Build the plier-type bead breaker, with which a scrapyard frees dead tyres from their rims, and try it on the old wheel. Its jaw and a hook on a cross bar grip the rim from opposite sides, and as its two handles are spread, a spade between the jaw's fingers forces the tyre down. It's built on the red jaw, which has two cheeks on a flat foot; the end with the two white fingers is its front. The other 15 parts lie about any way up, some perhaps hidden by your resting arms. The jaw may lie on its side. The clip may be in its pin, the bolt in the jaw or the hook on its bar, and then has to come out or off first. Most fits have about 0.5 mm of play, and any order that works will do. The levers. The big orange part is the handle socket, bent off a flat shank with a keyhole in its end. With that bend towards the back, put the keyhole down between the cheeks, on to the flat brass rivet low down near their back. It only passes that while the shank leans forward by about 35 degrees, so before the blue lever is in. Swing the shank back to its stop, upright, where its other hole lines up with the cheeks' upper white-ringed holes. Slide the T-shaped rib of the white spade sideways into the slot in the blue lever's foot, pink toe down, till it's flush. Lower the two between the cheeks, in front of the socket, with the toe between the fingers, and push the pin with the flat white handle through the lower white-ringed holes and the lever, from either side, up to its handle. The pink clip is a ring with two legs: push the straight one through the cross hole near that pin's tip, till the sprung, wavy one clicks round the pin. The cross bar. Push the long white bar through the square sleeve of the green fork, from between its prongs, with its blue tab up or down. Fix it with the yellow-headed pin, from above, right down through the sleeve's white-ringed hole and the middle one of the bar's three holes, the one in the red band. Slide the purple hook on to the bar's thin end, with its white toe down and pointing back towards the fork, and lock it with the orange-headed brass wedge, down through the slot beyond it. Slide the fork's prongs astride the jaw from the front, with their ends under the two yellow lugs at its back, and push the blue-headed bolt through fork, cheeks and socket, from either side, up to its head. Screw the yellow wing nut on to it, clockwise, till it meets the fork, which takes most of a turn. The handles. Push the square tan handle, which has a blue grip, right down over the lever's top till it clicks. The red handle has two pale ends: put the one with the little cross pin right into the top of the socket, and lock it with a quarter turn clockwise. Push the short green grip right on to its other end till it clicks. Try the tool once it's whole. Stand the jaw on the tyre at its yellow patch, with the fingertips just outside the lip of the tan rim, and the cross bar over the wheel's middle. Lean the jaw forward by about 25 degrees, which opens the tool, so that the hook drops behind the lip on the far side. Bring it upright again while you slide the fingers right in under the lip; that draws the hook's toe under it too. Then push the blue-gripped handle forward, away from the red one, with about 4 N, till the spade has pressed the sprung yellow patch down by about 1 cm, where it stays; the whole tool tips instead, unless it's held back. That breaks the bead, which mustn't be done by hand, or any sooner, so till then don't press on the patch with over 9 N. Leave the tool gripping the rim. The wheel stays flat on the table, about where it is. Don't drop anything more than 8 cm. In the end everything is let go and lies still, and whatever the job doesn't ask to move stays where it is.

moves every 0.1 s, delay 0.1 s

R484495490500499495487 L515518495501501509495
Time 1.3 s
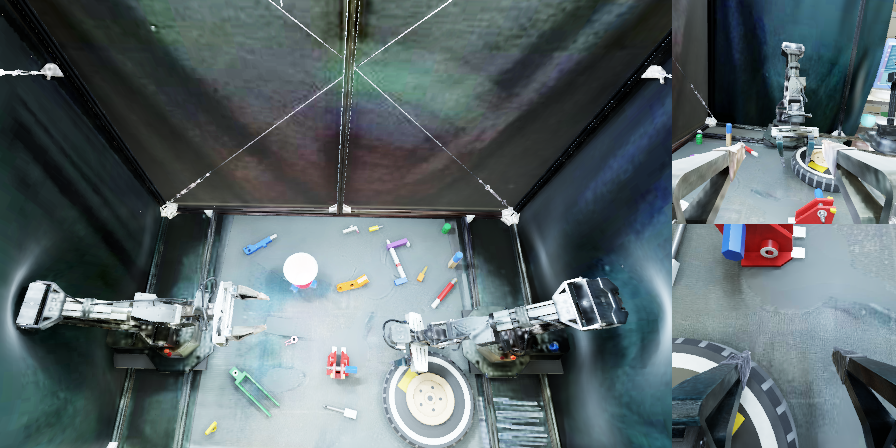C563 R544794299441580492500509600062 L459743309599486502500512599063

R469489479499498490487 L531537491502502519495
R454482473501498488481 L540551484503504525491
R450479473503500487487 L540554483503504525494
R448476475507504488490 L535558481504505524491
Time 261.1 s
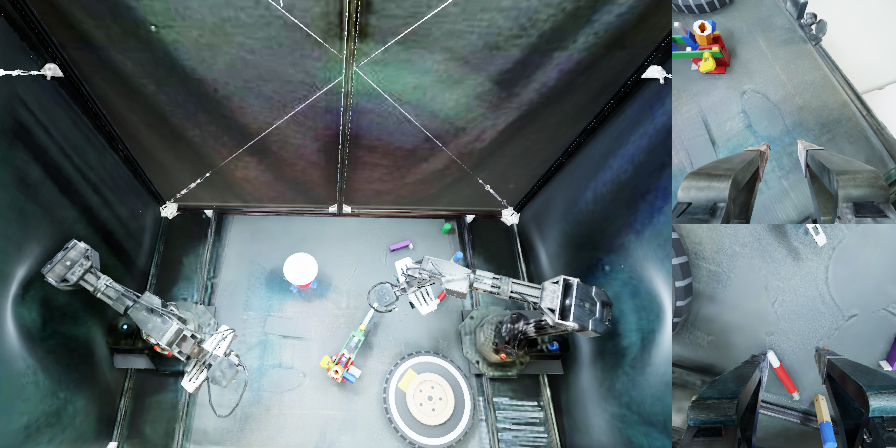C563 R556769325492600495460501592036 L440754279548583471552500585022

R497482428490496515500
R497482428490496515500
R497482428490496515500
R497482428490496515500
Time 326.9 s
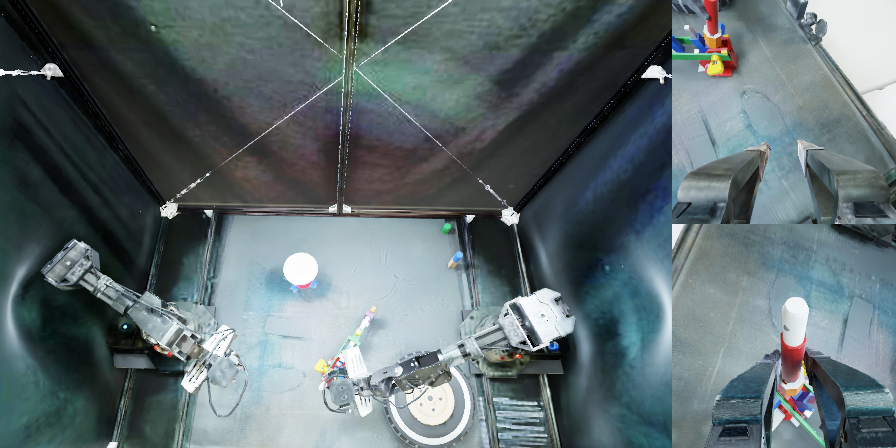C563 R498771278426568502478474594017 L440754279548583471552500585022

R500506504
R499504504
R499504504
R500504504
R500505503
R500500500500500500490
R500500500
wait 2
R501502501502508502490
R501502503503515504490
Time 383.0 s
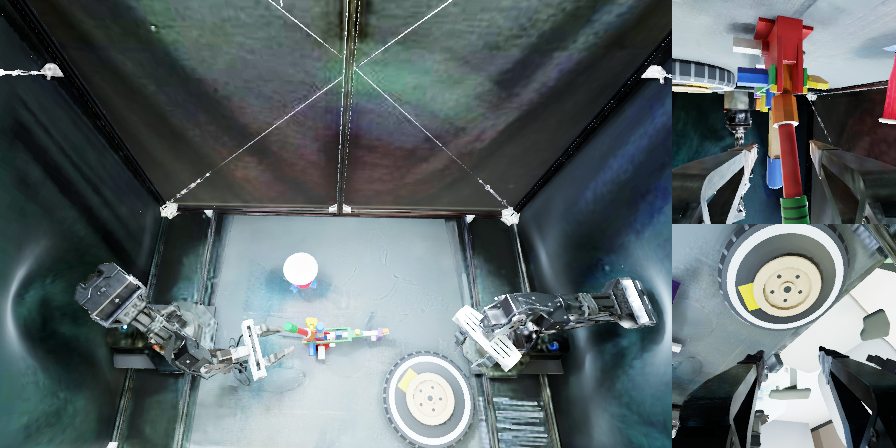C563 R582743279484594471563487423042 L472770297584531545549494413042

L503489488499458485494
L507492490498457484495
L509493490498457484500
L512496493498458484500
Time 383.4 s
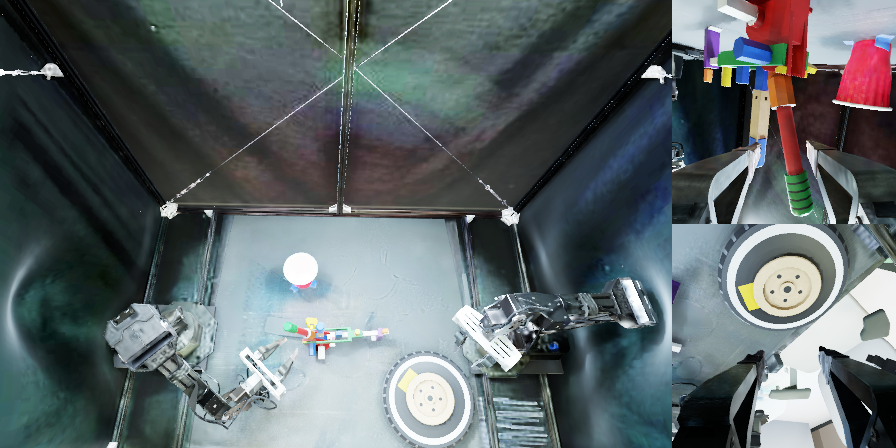C563 R582743279484594471563487423042 L474768292560520578580484443036

L514498498498457483500
L515499504498457483500
L515500506498457483500
L510499505499472488500
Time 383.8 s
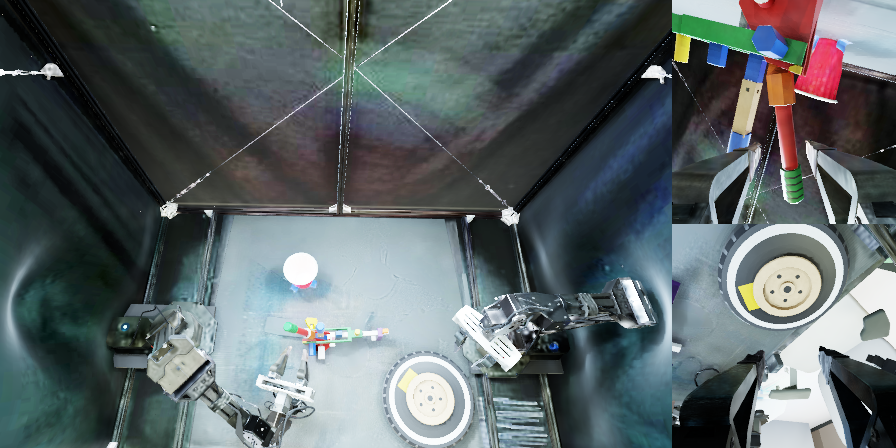C563 R582743279484594471563487423042 L480769291512514598594467493036

L506497504499487493500
L503496501499497496500
L503495499499499496500
L503495499499500496500
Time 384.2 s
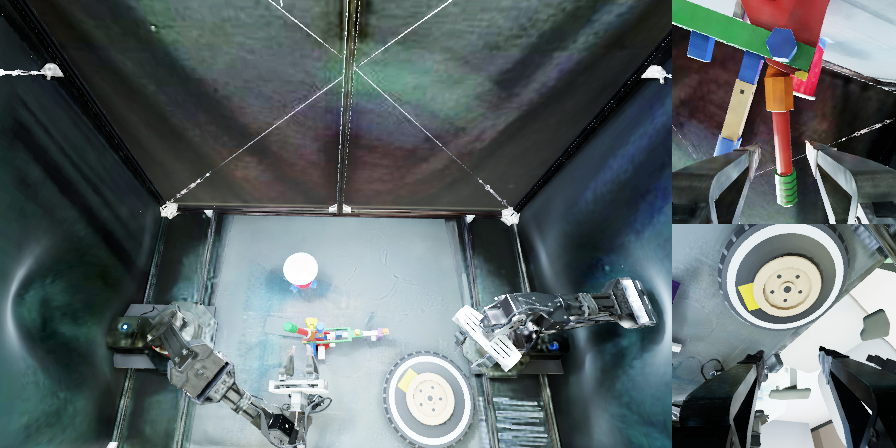C563 R582743279484594471563487423042 L480770292505513599594465500036

L503495500499500496500
L502495500499500497500
L502495500
L501497500
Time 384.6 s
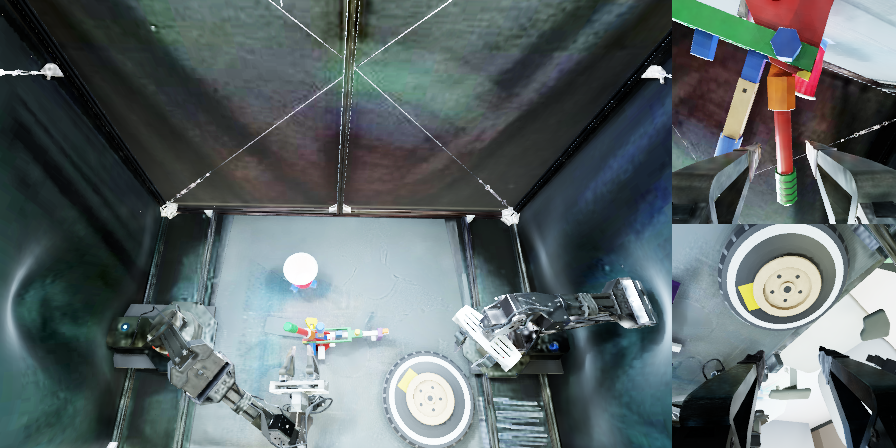C563 R582743279484594471563487423042 L481769291505514599593463500036

L501497500
L501497500
L501497500
hold
hold
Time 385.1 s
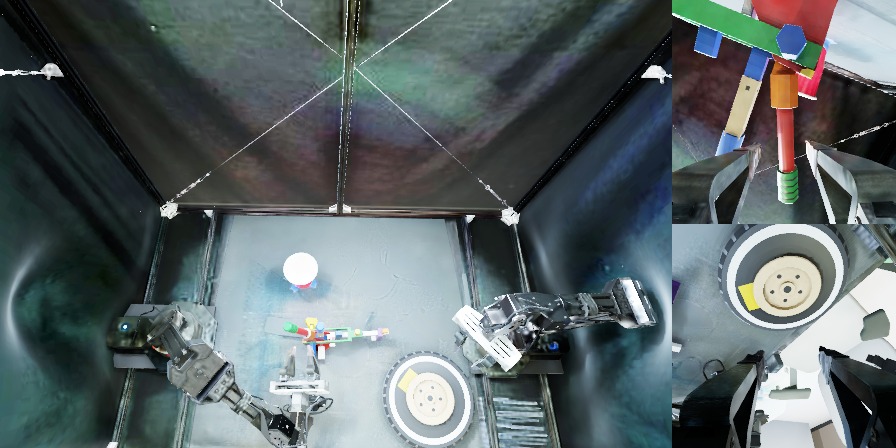C563 R582743279484594471563487423042 L481769291506514599593462500036

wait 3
L500501508
L500502517
L500503524
L500504527
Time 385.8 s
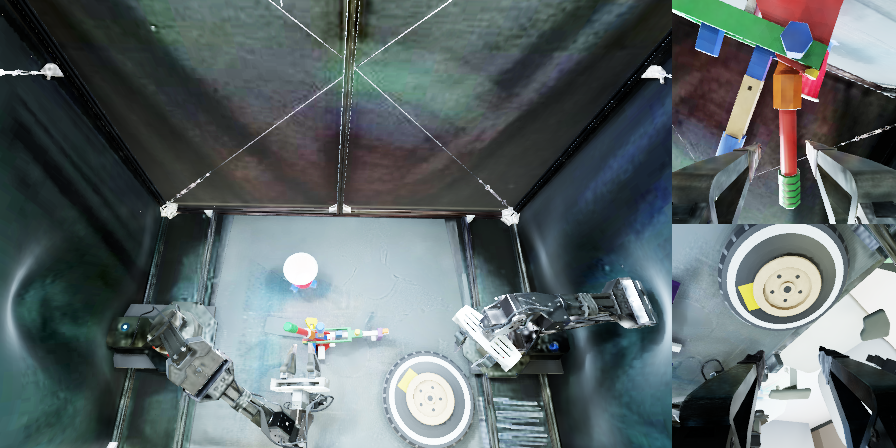C563 R582743279484594471563487423042 L481769295506515599592461500036

L499504527
L498504526
L498504518
L498502510
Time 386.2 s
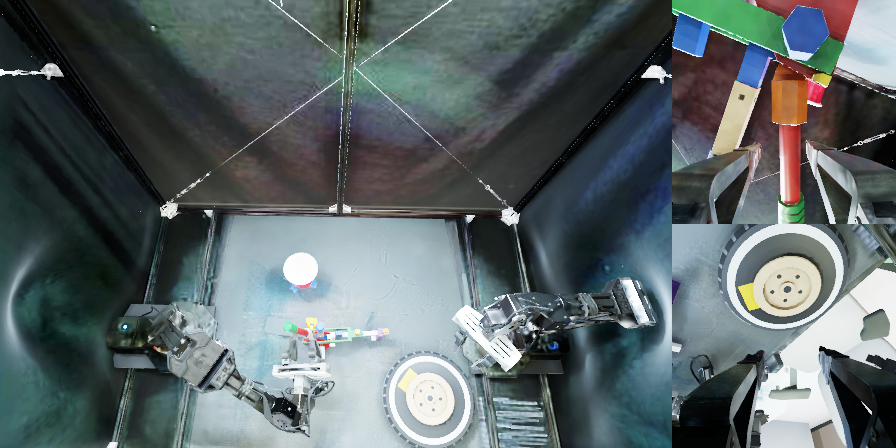C563 R582743279484594471563487423042 L482769303506515599592461501036

L498502503
L498502502
L498502502
L497502502
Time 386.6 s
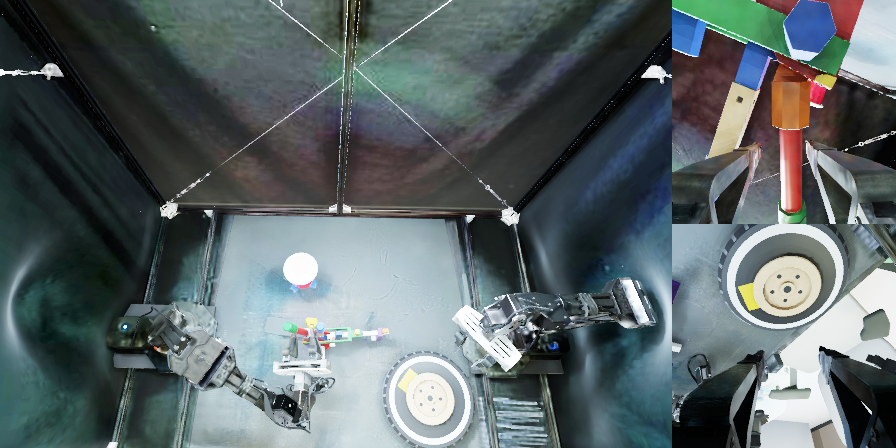C563 R582743279484594471563487423042 L482769303506515599592461500036

L498502501
L499501501
hold
hold
L500501500501500500463
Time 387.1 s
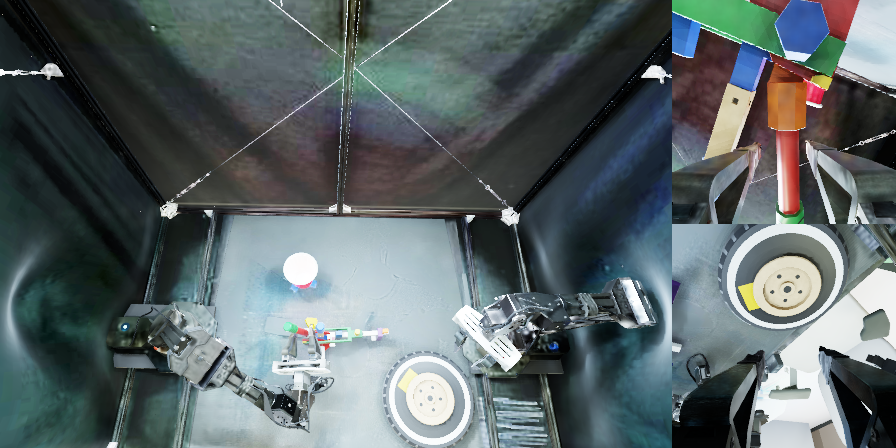C563 R582743279484594471563487423042 L482770304506514599592462500036

L499501500500500500463
L500501500500500500477
L500501500501500500488
L500501500500500500488
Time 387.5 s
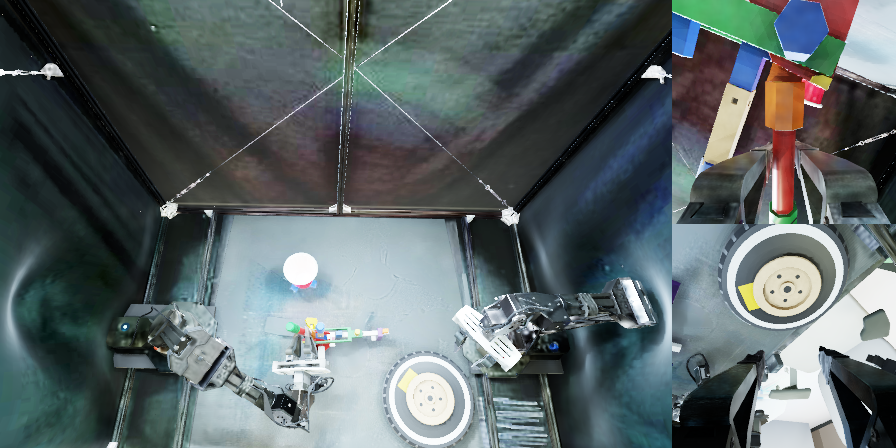C563 R582743279484594471563487423042 L481770304506514599592461500013

L500501500500500500488
L498493498500500498490
L497486498500500496490
L496479496500500494490
L496473496500500493490
L496470494500501492490
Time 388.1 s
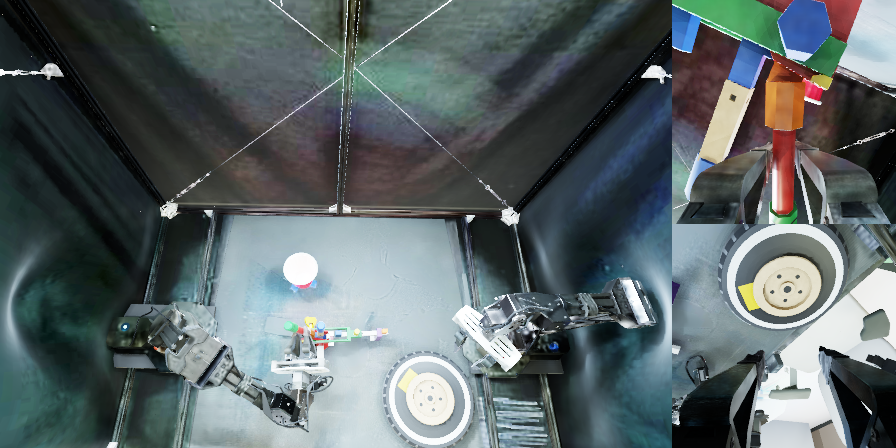C563 R582743279484594471563487423042 L480767304505514599591459501013

L496469493500501491490
L498476494500501493490
L500483496501501494490
L501488498501501495490
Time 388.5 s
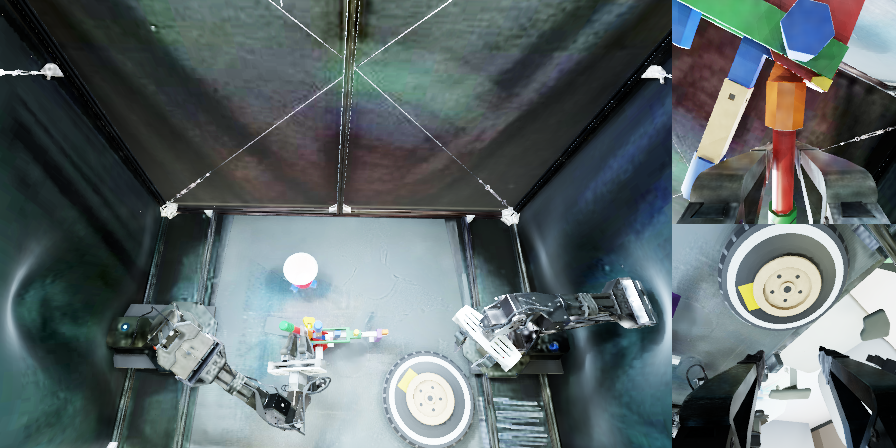C563 R582743279484594471563487423042 L479762303506515599590456502013

L501489498501501496490
L502489498500501496490
L501489498500501496490
L501491498500501496490
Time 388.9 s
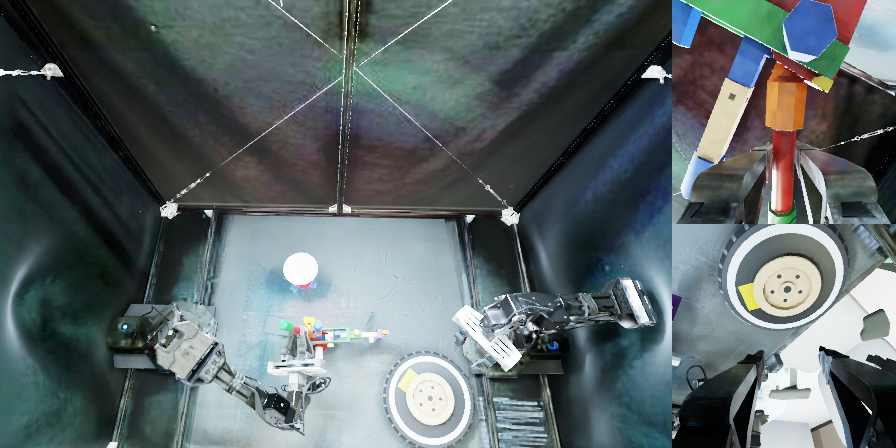C563 R582743279484594471563487423042 L479760303506515599589455501013

L501495498
L501498499
hold
hold
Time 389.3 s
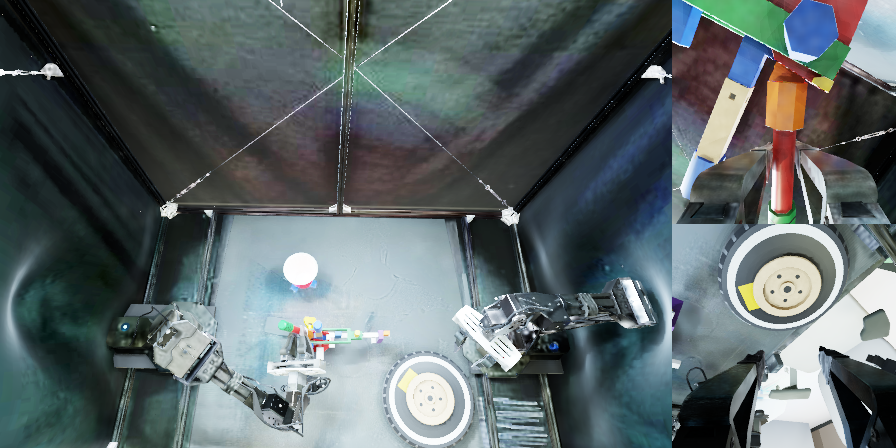C563 R581743279484594471563487423042 L479759302507514599588452500013

hold
L506495499500502500490
L511490498500504500490
L519487496500507500490
L525486495499508499490
L533485494499511499490
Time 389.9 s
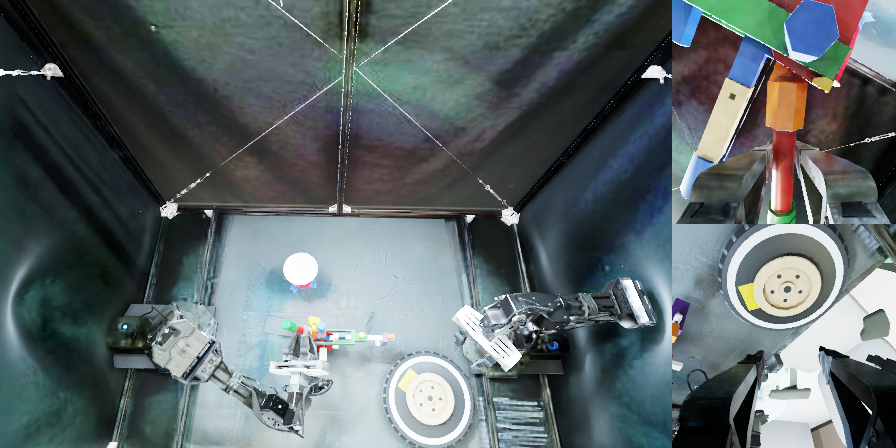C563 R581743279484594471563487423042 L484755301515514598587452493013

L539484493499513499490
L546484492499516499490
L551485492499517498490
L554489492499518499490
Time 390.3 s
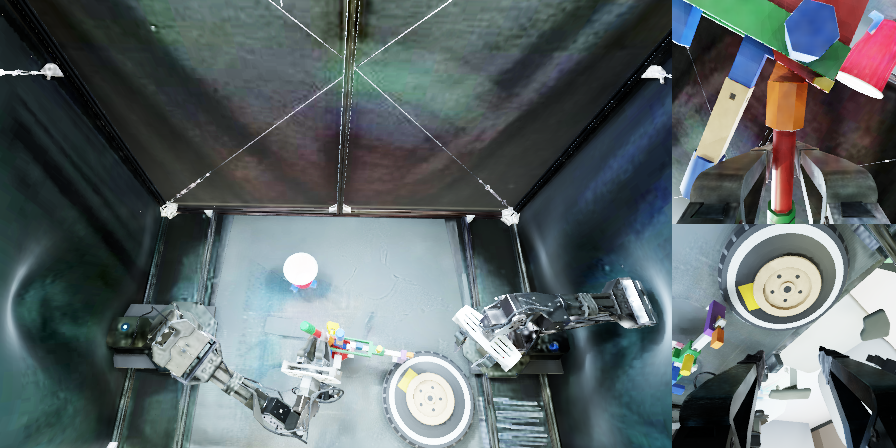C563 R581743279484594471563487423042 L496750298531514594584450479013

L557493492500519499490
L558500492500519499490
L558506492501519500490
L555511491501518500490
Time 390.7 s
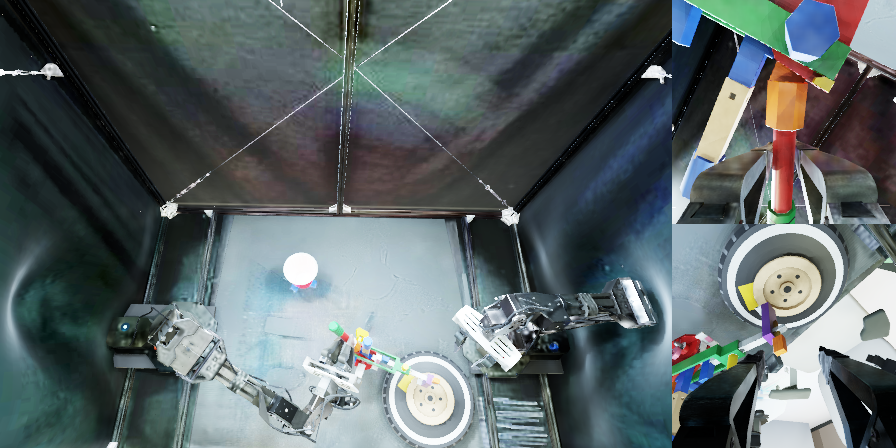C563 R581743279484594471563487423042 L516748295554514583575447460013

L553513491501517500490
L545514493501514501490
L538515494501512501490
L530515497500509501490
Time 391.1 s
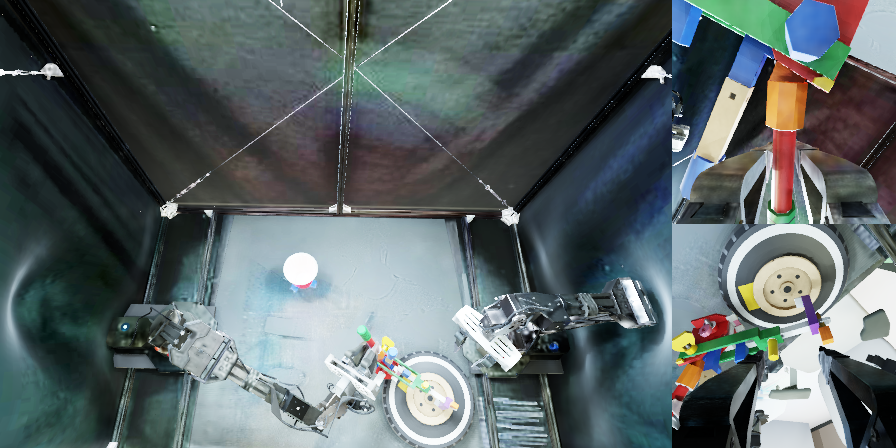C563 R581743279484594471563487423042 L528751292566513574568447449013

L526516498500508501490
L517512500500505500490
L510507501
L506504502
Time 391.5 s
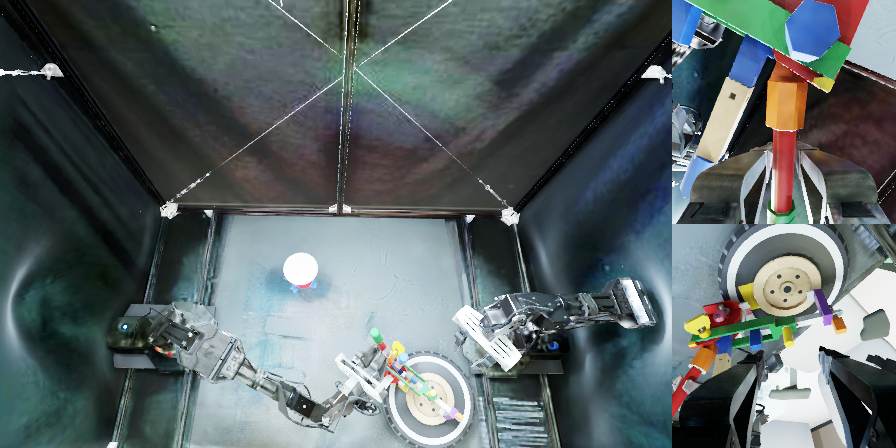C563 R581743279484594471563487423042 L533754292571512569564448443013

L505504502
L504505502
L503504502
L502502502
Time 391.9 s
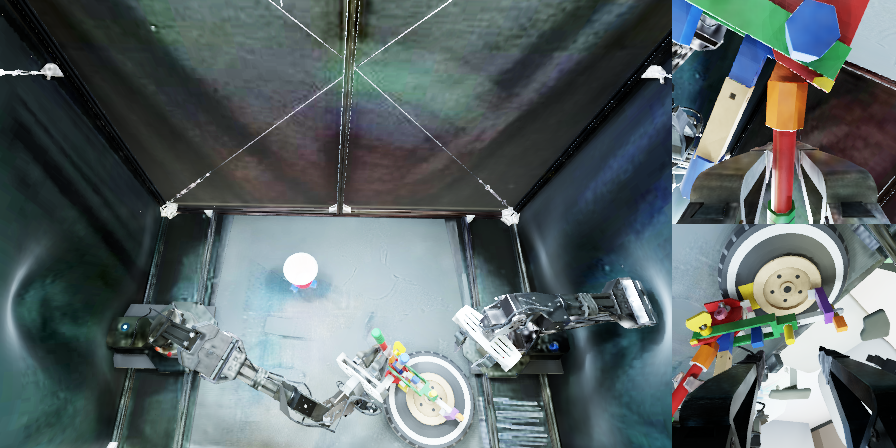C563 R581743279484594471563487423042 L534755292571513569564448443013

hold
hold
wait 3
L505502495504499505490
L510503491509499509490
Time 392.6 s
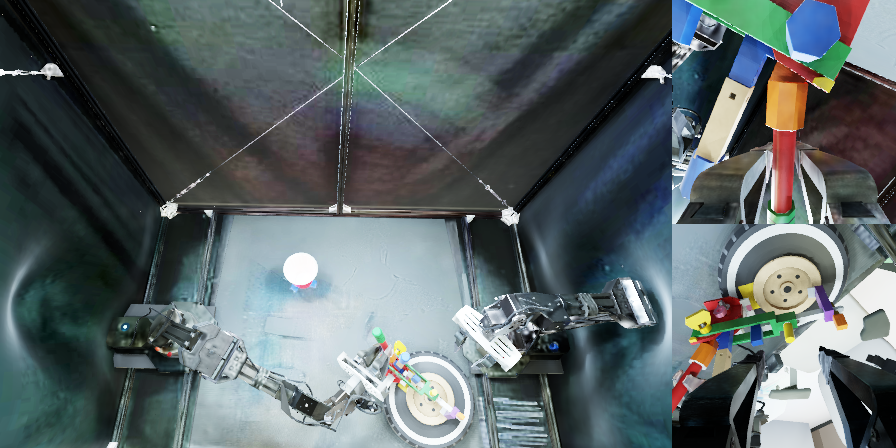C563 R581743279484594471563487423042 L535755292571513569565449443013

L512503488511499512490
L513502487511499513490
L513499485510499513490
L512498483510500513490
